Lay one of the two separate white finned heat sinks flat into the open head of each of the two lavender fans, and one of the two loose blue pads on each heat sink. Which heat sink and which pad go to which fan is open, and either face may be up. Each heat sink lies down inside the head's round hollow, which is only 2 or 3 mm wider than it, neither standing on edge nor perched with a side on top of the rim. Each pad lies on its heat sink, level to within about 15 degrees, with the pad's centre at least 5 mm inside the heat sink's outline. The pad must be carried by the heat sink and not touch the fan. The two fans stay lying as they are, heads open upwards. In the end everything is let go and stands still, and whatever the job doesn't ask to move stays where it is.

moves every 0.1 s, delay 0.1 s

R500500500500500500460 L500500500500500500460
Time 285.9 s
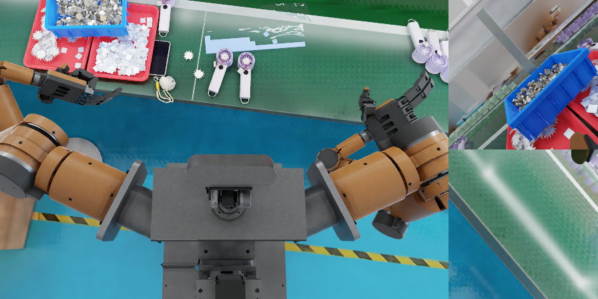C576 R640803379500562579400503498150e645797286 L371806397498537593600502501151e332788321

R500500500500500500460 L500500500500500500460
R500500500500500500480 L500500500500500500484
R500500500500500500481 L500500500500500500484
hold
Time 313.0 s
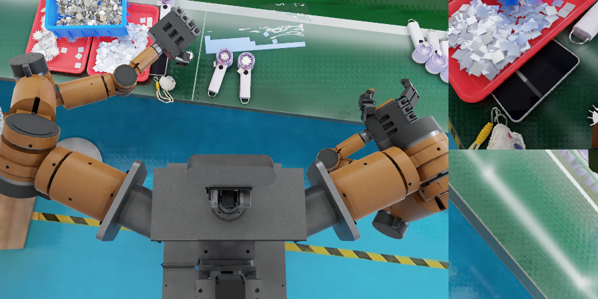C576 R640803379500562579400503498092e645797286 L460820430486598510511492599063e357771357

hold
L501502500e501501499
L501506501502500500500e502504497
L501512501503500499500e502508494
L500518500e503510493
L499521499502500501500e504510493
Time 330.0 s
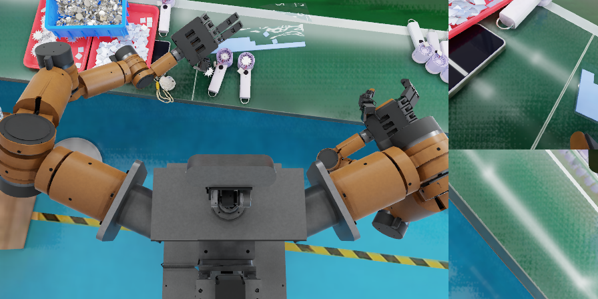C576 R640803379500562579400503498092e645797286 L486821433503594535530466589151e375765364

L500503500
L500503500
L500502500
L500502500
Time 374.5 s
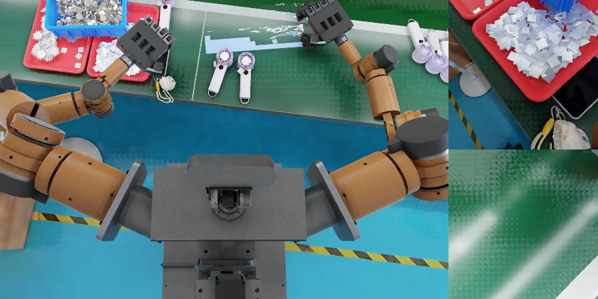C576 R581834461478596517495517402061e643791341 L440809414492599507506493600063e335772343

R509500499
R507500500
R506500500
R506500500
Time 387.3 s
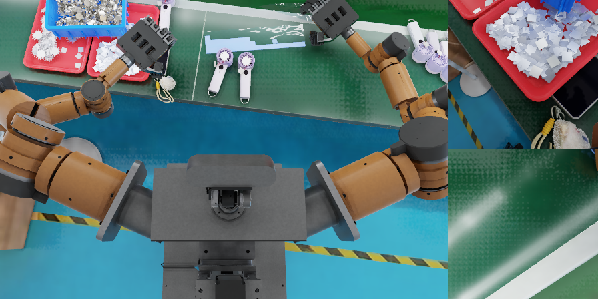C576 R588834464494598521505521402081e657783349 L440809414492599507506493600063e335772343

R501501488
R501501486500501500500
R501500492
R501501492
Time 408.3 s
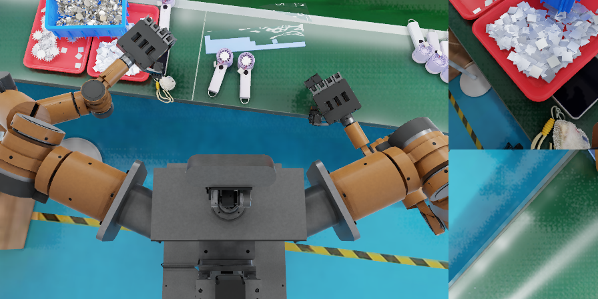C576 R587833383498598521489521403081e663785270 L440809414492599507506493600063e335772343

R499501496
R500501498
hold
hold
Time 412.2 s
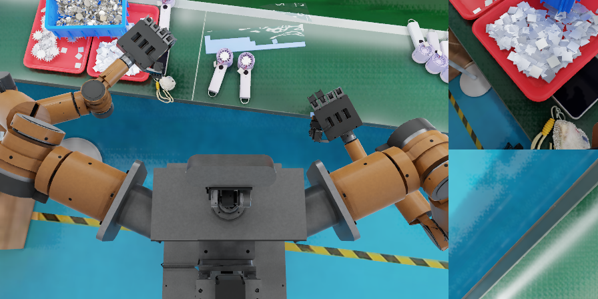C576 R586830371500593538490538408038e660781260 L440809414492599507506493600063e335772343

R496511494515500499500
R499511497515500499500
R500512500506501499500
R500512503497501500500
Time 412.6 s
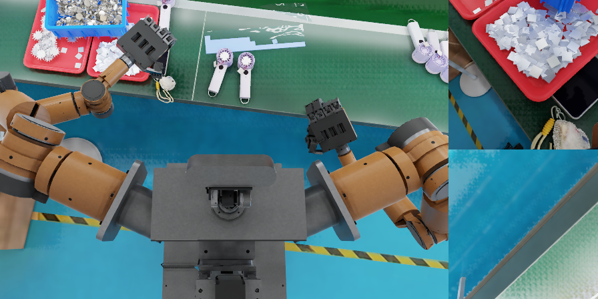C576 R585835369502584554490554416038e653785261 L440809414492599507506493600063e335772343

R500508505495500501500
R501506507494500501500
R501503504497500500500
hold
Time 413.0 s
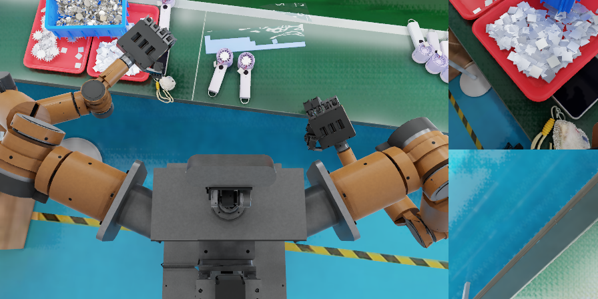C576 R585837371501588548490547413037e653785262 L440809414492599507506493600063e335772343

R500499500498500500492
R500498501497500500492
hold
hold
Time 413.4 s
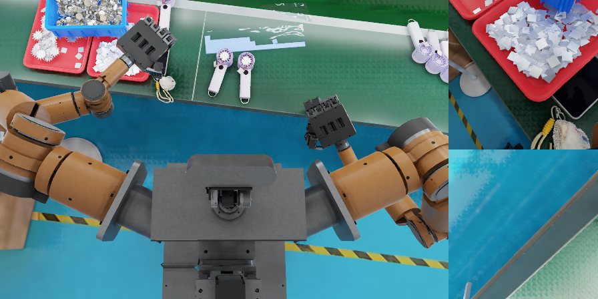C576 R585837372501589546490546412029e654785262 L440809414492599507506493600063e335772343

R500500500495500501492
R500500500490500502492
R500499500494500501500
hold
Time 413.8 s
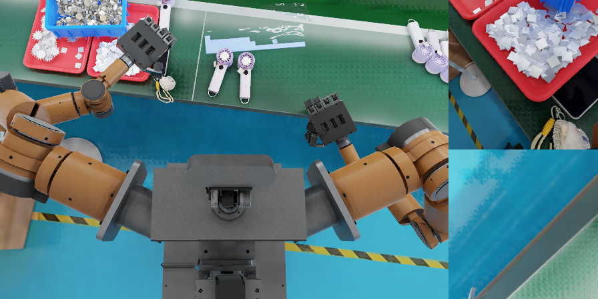C576 R585837372500592538489538408021e657783261 L440809414492599507506493600063e335772343

R500500500493500501493
R500500500486500502493
R500499500485499501500
R500498501485499501500
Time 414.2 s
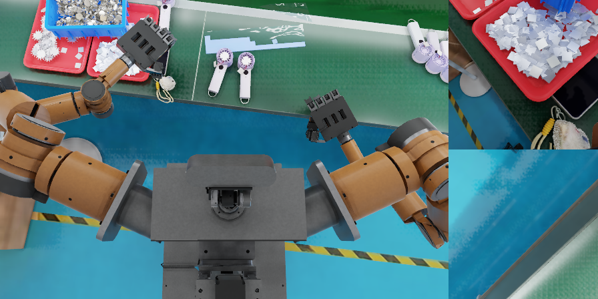C576 R585837372498598521489521403013e660782262 L440809414492599507506493600063e335772343

R500498501492500501500
hold
R500500499499500500495
R500500499499500500495
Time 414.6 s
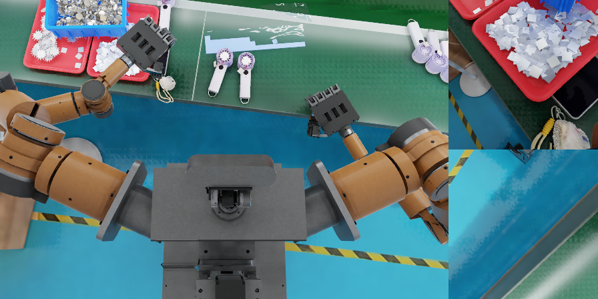C576 R585837372498599514489514402004e664781264 L440809414492599507506493600063e335772343

hold
hold
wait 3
R500497501
R500494502
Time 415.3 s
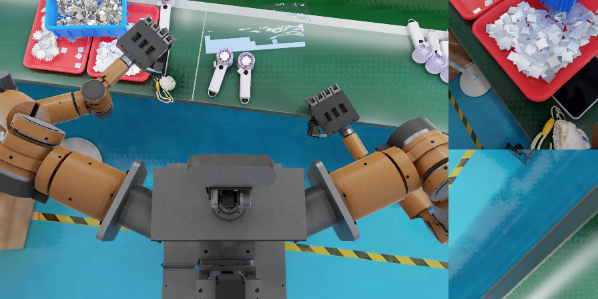C576 R585837372498599514489514402004e664781264 L440809414492599507506493600063e335772343

R500490504
R501488505
R501490504
R499490503
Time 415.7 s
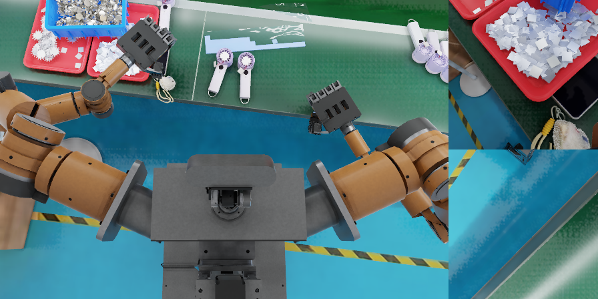C576 R586832374498599514489514402004e665781265 L440809414492599507506493600063e335772343

R498488503
R498487503
R498486503
R498486504
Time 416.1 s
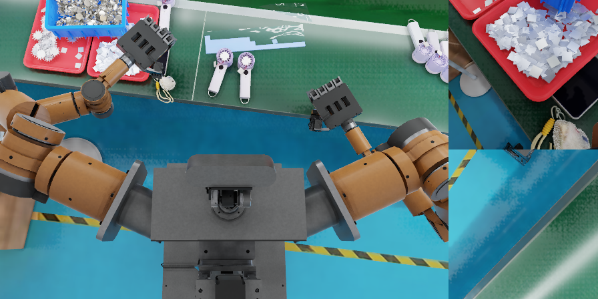C576 R585827375497599514489513402004e666781266 L440809414492599507506493600063e335772343

R498492502
R498492502
R497488503
R497487504
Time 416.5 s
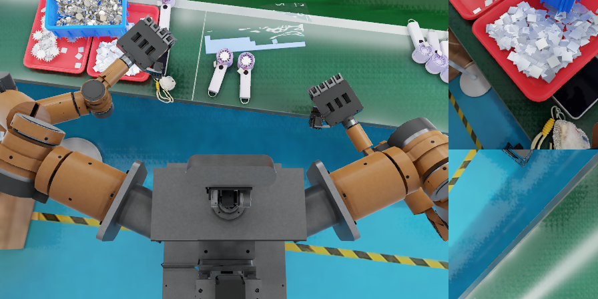C576 R584822376498599514489513402004e666781267 L440809414492599507506493600063e335772343

R497487504
R496487504
R496487504
R498491502
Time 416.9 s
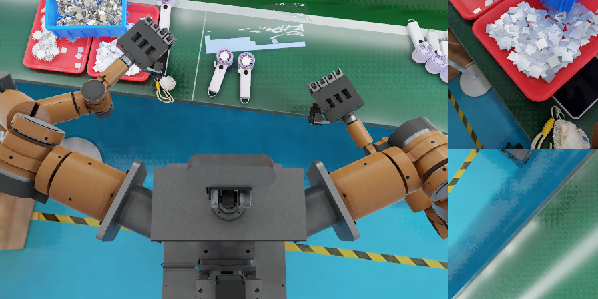C576 R582817378498599514489514402004e666782268 L440809414492599507506493600063e335772343

R499497500
hold
hold
hold
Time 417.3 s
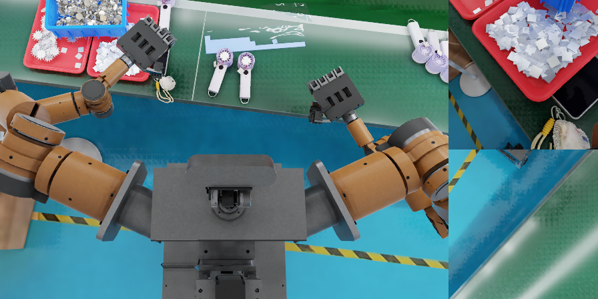C576 R582816378497599514489514402004e666783269 L440809414492599507506493600063e335772343

R498501503e498503502
R494506511501501501500e492510508
R487511521502502502500e482519515
R478514529501502502500e474526524
R468515535501501503500e467529532
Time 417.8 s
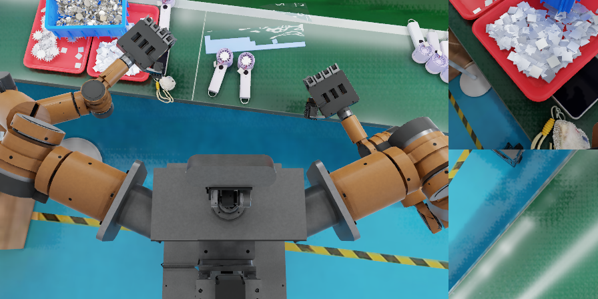C576 R577821386497599516486515402004e658790276 L440809414492599507506493600063e335772343

R456514539502500503500e461529538
R446510541503499502500e454527543
R437505539503497502500e452521547
R431499536503496501500e451515548
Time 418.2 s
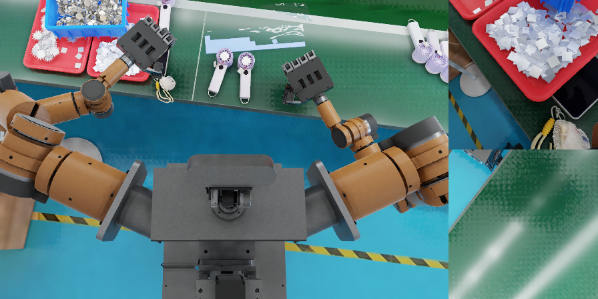C576 R554826403494598519487518402004e640800293 L440809414492599507506493600063e335772343

R429493531504495499500e451508547
R430489525505494499500e454501544
R437485520505495498500e459497538
R448485515504496497500e465494531
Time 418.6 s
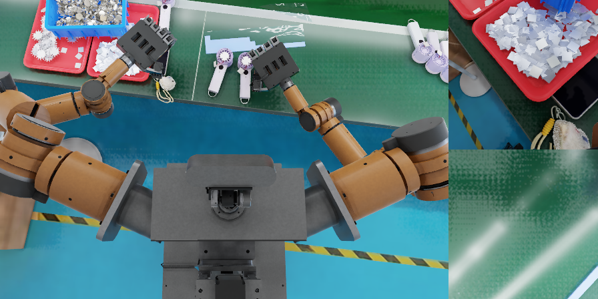C576 R525823415496596526495526404004e621803310 L440809414492599507506493600063e335772343

R460487509503496499500e475494523
R477491505503497499500e486496513
R492497502e495498504
hold
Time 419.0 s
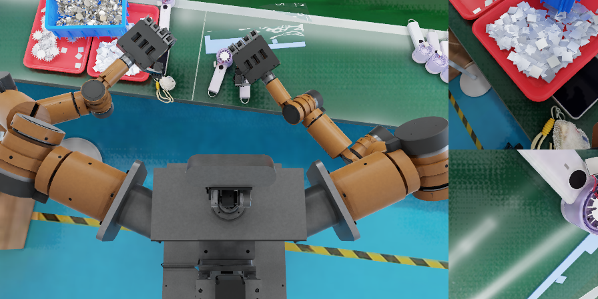C576 R514819417496596529500529404004e612801318 L440809414492599507506493600063e335772343

hold
hold
hold
R497499504e495498502
R488496512501501500500e486495508
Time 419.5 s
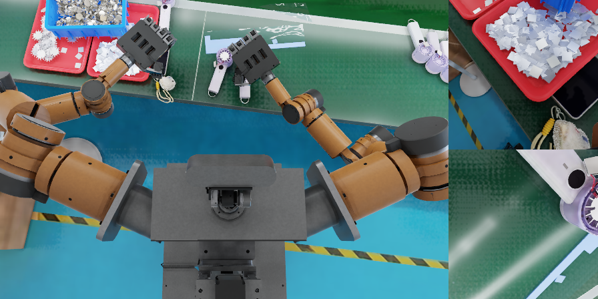C576 R513819418496596529500529404004e610800319 L440809414492599507506493600063e335772343

R479492519502501500500e476491515
R470490520502499500500e472487518
R468490518502498499500e471485518
R471491512502497500500e476486514
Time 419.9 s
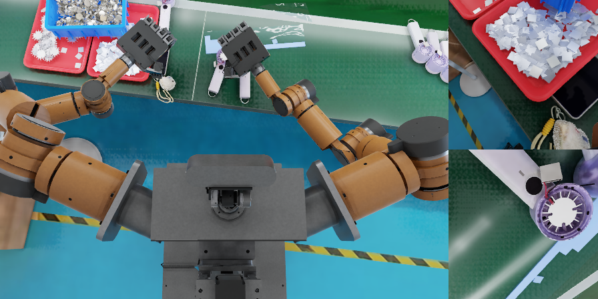C576 R501816426496595531501531405004e601796324 L440809414492599507506493600063e335772343

R482494506e485491508
R494497503e494496503
hold
hold
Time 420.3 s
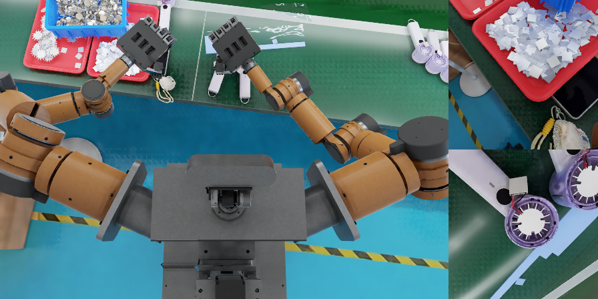C576 R497814427495594533502533406004e596793327 L440809414492599507506493600063e335772343

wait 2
R501506501e500500501
R504518503e502500503
R505519503e503500504
R503509501e501500502
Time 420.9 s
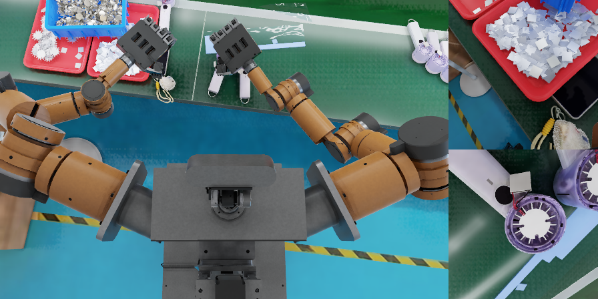C576 R498820428495594533502533406004e597793328 L440809414492599507506493600063e335772343

R500502500
hold
hold
hold
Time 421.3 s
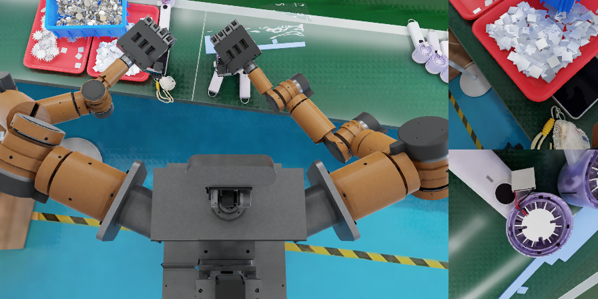C576 R498820428495594533502533406004e597793328 L440809414492599507506493600063e335772343

R500498501500500499511
R500497501500500500511
R500497498500500500512
R501498496500500500509
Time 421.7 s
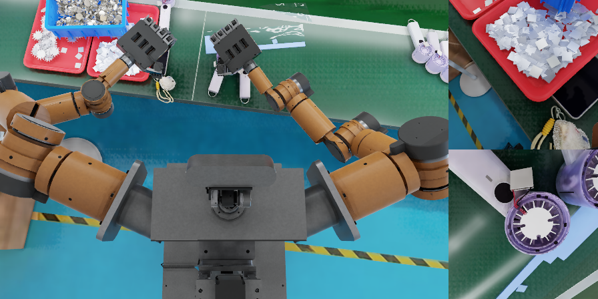C576 R498819428496594533502533406023e597793328 L440809414492599507506493600063e335772343

R500496495500500500512
R500495494500500500510
R500491496500500501514
R500488499500500500511
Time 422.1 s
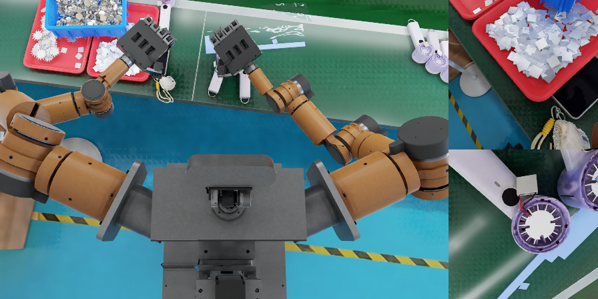C576 R498817426495594533502533406045e597794326 L440809414492599507506493600063e335772343

R500490500
R500490502500500500514
R500488504500500500515
R500486505
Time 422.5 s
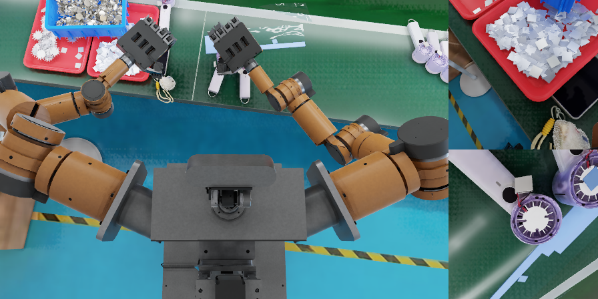C576 R498812427496594532502533406062e597794326 L440809414492599507506493600063e335772343

R500492503
hold
hold
hold
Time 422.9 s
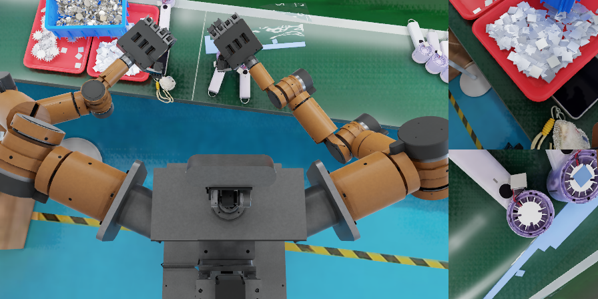C576 R498810427496594533502533406062e598794328 L440809414492599507506493600063e335772343

hold
R500500501e501500501
R502501503499499501500e504500504
R503501505e508501508
R507501508500498501500e511500511
R508503509498497503500e515501514
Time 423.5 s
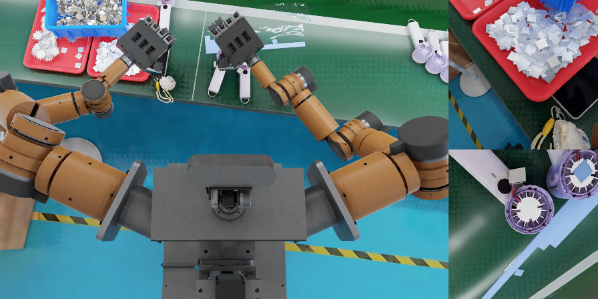C576 R499810429493595531503531405062e600794330 L440809414492599507506493600063e335772343

R512503513499498501500e515499515
R513503513499499501500e516499515
R516503514498499501500e516498514
R516504514497499502500e517498515
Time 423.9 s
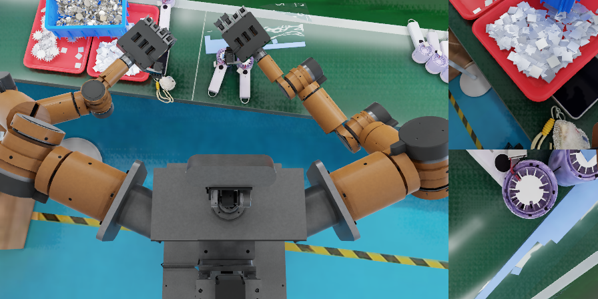C576 R504812434489596527505528404062e607793337 L440809414492599507506493600063e335772343

R517502515499500501500e515498512
R514502512498500501500e513498510
R511502509e509498507
R507500505500500501500e505500503
